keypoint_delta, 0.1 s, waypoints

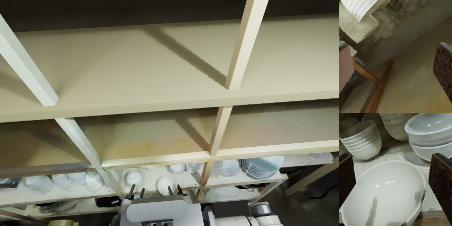R -4 1175 365, -32 29 90, 92 32 22, 60. L -233 1133 350, 19 0 98, -73 -67 15, 67. Camera 1289, -2 75 66, 100 3 0

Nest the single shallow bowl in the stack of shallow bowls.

R501509508509503502490497498 L500500500503503499496497501
